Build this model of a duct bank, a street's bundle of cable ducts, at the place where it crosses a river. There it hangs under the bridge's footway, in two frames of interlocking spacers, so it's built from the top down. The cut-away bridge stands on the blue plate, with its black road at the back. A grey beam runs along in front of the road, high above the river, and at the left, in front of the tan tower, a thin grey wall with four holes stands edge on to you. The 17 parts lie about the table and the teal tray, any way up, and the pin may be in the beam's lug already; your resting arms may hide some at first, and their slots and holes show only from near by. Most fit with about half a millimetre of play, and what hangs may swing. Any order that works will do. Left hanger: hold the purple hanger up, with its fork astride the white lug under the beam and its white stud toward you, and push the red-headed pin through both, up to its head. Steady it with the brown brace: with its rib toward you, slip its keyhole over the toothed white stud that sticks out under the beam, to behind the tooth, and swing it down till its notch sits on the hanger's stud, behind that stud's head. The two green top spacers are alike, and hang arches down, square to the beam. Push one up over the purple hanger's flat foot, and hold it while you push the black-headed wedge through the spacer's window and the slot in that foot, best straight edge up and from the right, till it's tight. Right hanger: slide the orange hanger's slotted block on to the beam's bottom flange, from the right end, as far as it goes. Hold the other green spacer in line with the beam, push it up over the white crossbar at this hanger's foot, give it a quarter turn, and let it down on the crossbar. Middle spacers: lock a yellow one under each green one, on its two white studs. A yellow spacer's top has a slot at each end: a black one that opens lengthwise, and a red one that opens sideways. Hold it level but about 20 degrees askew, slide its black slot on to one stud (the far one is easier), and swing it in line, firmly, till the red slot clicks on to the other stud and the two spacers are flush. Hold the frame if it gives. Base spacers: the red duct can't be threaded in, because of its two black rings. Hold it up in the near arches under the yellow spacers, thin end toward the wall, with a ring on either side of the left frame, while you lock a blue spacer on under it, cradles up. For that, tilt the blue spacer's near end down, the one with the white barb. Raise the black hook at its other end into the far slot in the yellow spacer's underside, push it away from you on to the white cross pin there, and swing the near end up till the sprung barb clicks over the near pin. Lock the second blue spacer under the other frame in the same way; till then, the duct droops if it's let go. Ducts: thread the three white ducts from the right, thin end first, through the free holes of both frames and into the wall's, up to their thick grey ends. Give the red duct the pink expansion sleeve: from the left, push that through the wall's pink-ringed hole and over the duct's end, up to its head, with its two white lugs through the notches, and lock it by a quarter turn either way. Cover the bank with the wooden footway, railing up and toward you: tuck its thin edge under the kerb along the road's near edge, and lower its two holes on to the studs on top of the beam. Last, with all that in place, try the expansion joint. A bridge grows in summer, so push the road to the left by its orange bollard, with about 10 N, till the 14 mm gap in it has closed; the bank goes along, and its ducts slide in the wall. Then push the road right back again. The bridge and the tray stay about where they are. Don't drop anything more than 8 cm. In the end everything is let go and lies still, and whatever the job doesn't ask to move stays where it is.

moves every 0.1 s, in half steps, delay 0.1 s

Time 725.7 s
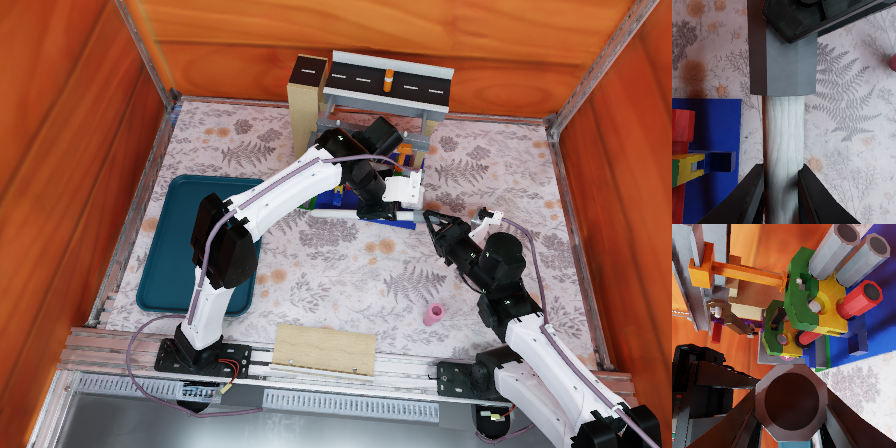C563 R552690350448521583532595497028 L536695352553584493482503402019

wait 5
L503484510505500492524
L506464522511498485524
L506464520511498485520
L505464514509498485500
L503470510505498490500
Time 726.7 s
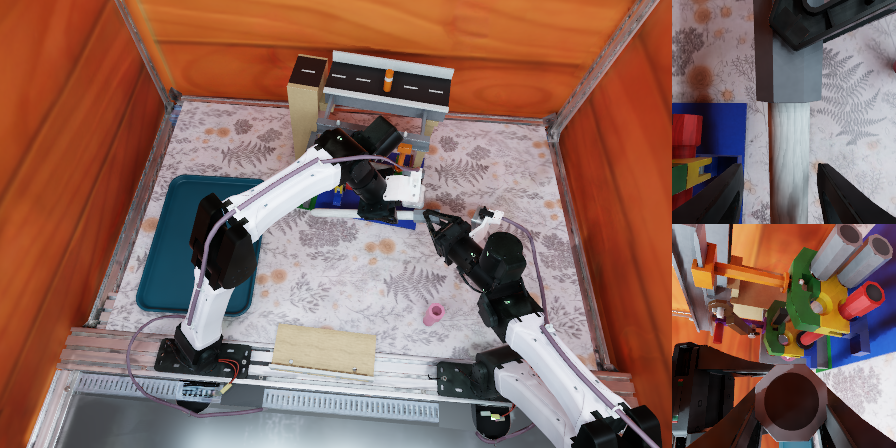C563 R552689350448520583532595497028 L537694353555583494482506402042

L501480508503500492500
L492484505500500496500
L486484501498500498500
L476466500
